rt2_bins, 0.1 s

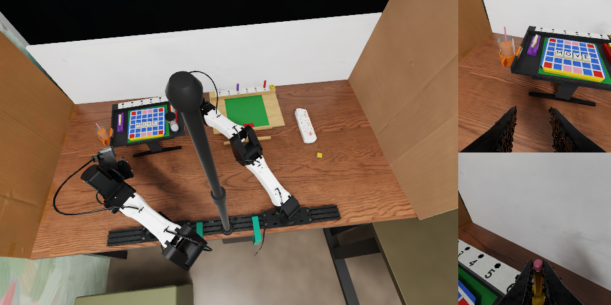R 606 180 224, 81 57 -15, 57 -82 -3, 8. L 234 386 249, 88 22 -42, 24 -97 0, 29. Camera -194 -10 1011, 48 -3 -88, -10 -99 -2

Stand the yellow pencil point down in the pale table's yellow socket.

0 126 127 141 130 125 128 255 128 128 128 128 128 128 175
